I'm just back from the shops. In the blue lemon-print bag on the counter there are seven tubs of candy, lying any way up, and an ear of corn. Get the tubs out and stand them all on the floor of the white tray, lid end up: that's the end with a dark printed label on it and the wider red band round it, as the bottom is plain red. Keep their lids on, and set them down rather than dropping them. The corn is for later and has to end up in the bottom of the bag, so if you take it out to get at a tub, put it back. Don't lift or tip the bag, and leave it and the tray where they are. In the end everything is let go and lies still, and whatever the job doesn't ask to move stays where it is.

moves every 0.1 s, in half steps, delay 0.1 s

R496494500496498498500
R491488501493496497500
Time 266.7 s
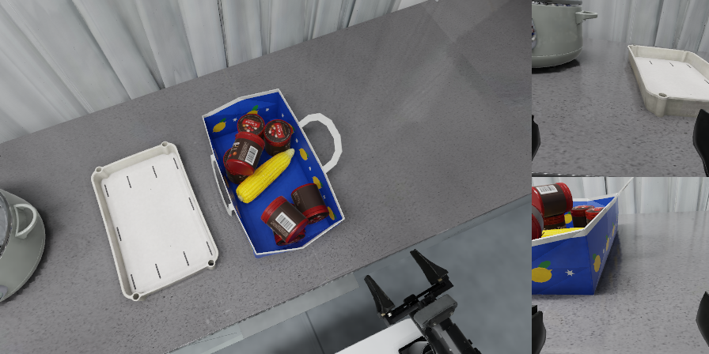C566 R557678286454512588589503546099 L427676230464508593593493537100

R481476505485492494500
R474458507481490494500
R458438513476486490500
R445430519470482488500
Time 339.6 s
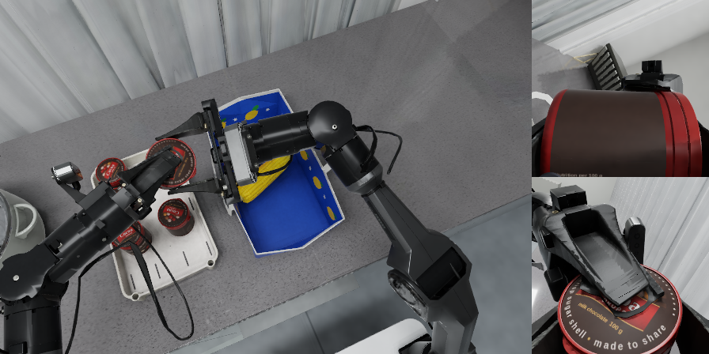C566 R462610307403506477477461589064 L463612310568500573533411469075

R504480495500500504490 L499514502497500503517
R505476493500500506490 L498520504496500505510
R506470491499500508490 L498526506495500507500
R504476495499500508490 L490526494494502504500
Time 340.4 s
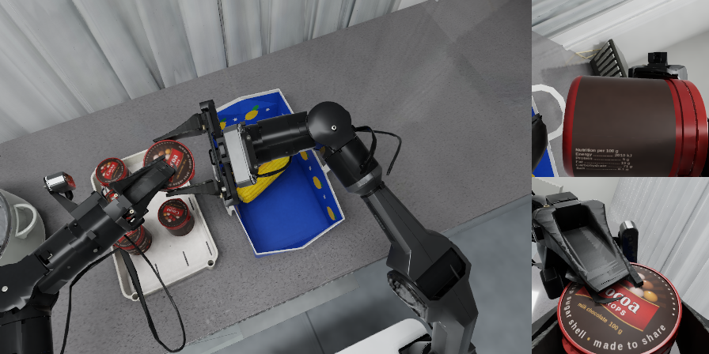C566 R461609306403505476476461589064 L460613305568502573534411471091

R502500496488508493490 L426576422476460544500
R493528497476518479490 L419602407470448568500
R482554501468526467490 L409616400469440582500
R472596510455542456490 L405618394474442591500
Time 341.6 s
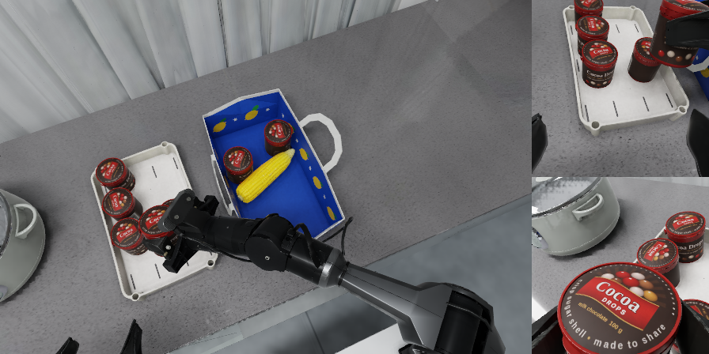C566 R447655298413542525538526588064 L435647254493556583598490515091

R459506483563496521490 L465508522502494520500
R470488490558490517490 L466504525504494517500
R474474489550486516490 L468504526504494517500
R481464492537488515490 L467504528504494517500
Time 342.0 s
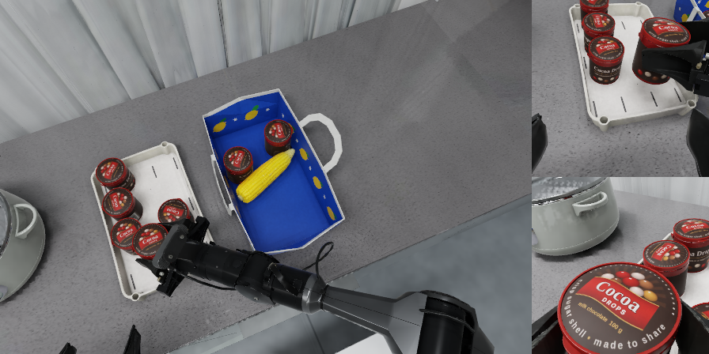C566 R442663294412533533538511592064 L435648253491556583599494515091

R487458495531490515490 L467504528503494514500
R490458498525492512490 L472502525504494512500
R490458498523494512490 L479500520503496510500
R490458498523494514490 L486498514503498508500
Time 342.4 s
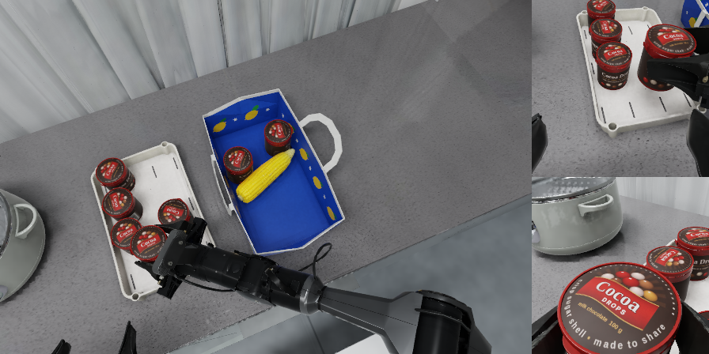C566 R442664293411531533536507593064 L432648254487554583599498517091

R490458498523494512490 L493498508
R492462499519494512490 L497498503
R494472500516496509490
R496478498510498506490
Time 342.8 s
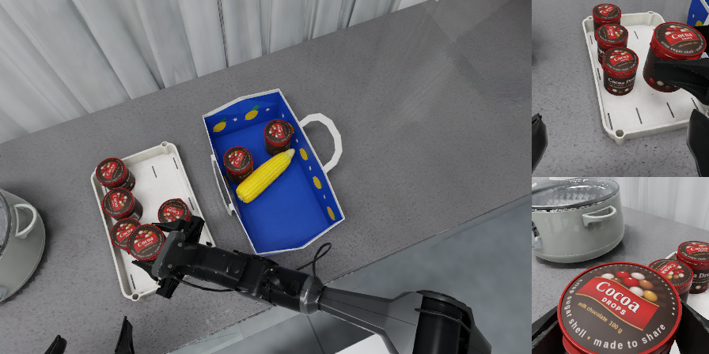C566 R441661293409526533534502594064 L431648256485553584598500517091

R497486501
R498494499
R500496500
R500496500
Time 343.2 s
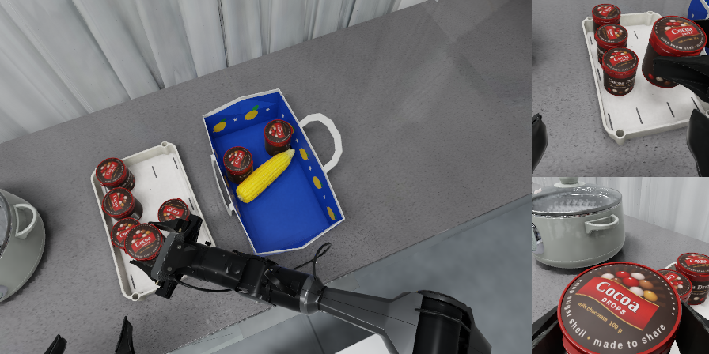C566 R440659293408523533533498594064 L431648256485553584599501517091

hold
hold
R498486499
R496476498
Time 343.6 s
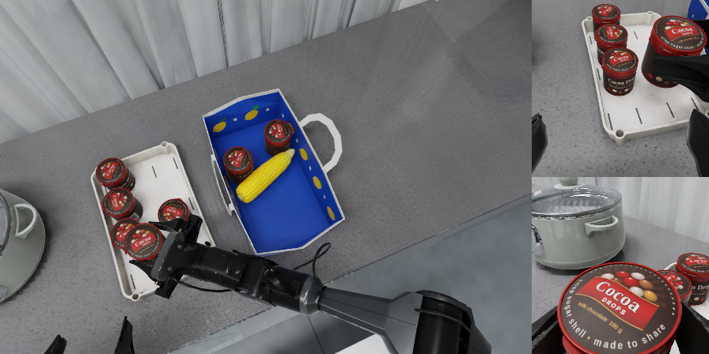C566 R440659293408523533534499594064 L431648256485553584599501517091

R478504485495498496490
R461540473493494491490
R452576470491494485490
R449600466490492481490
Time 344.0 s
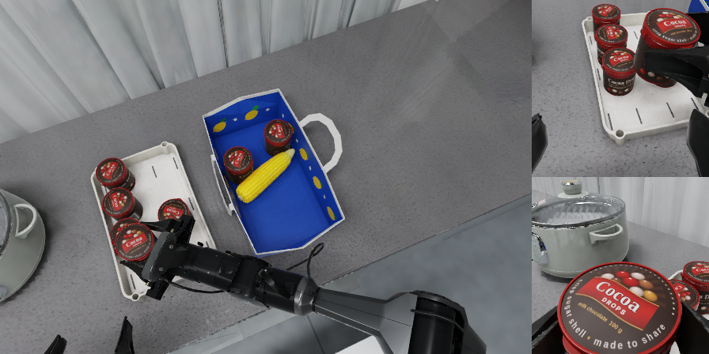C566 R436658292408522532533501595064 L431648256485553584599501517091

R470612479497496481490
R487612488502500486490
R498594499503502493490
R500580504
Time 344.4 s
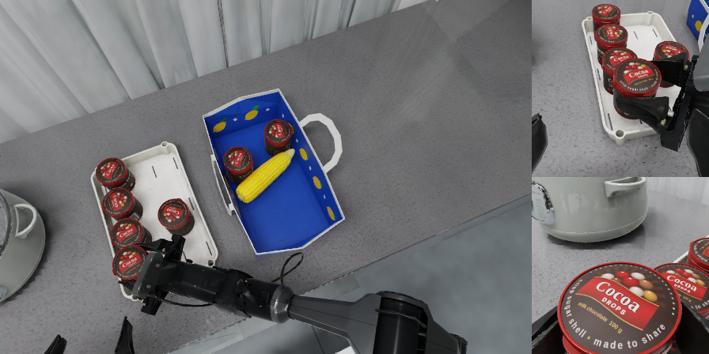C566 R431676287409531529530500595064 L431648256485553584599501517091

R499556502502500501490
R499536502
R500518500502498501514
R503508499500498500512
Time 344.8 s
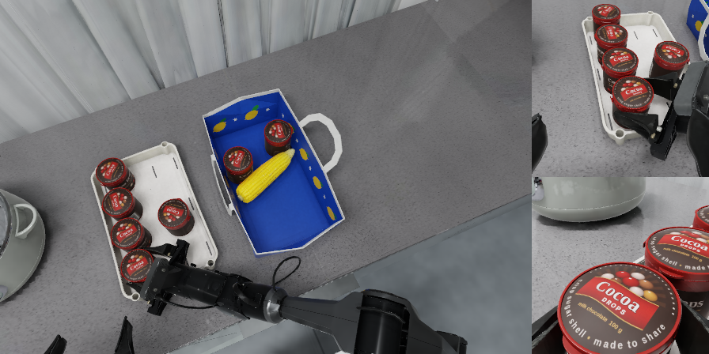C566 R430685288409530530531499595065 L431648256485553584599501517091

R504506500500500500507
R504512500
R506514500
R507518499499498493500
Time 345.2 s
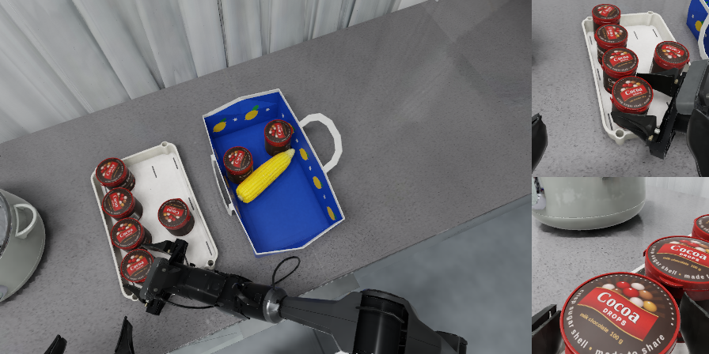C566 R430683288409527530531500595074 L431648256485553584599501517091

R505518498499498493500
R504516500498500495500
R506512502
R504508502
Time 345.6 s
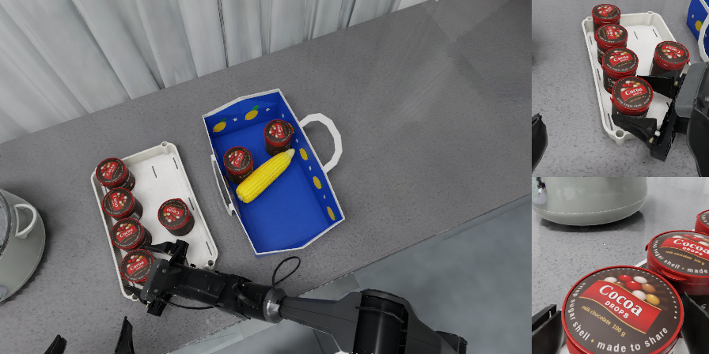C566 R430685287409529529530499595074 L431648256485553584599501517091

R503504503
R501504503
hold
hold
R501482503
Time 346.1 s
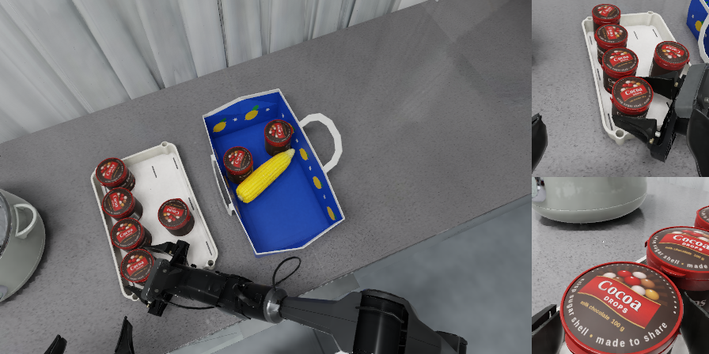C566 R430685287409529529531500595074 L431648256485553584599501517091

R499464502
R501442503496500498500
R500420504492502499500
R512410522484504498500
